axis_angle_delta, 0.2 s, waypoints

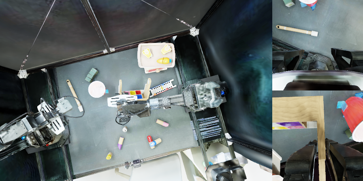R 116 -13 154, 35 13 -93, 17 96 20, 10. L 77 279 253, 5 -9 -99, -92 -39 -1, 60. Camera 41 -83 1002, 9 -3 -100, -25 -97 0

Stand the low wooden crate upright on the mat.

right position: -1.5 0.6 0.4; rotation: -0.03 -0.66 0.75 11.5; gripper: 0.0
left rotation: 0.58 0.10 0.81 0.2
